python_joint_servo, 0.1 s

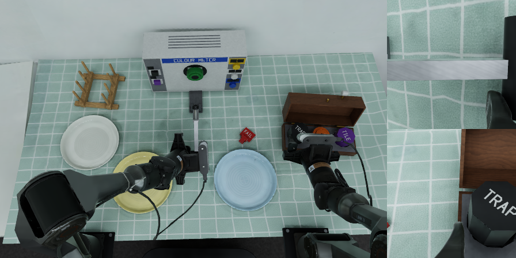R joints -1 78 -8 2 -31 -4, 284 -304 82, 81 -4 -58, -4 -100 0, 65. L joints -53 102 -44 65 17 -23, 263 32 33, 48 -23 -85, -87 -1 -49, 18. Camera 3 -5 858, 38 2 -92, 0 -100 -2
right.servo_j([-0.009, 1.357, -0.133, 0.043, -0.538, -0.077])
right.gripper.move(0.065)
left.servo_j([-0.933, 1.774, -0.773, 1.127, 0.293, -0.400])
left.gripper.move(0.018)

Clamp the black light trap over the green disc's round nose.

right.servo_j([-0.001, 1.391, -0.146, 0.054, -0.567, -0.073])
right.gripper.move(0.066)
left.servo_j([-0.932, 1.777, -0.772, 1.111, 0.284, -0.389])
left.gripper.move(0.000)
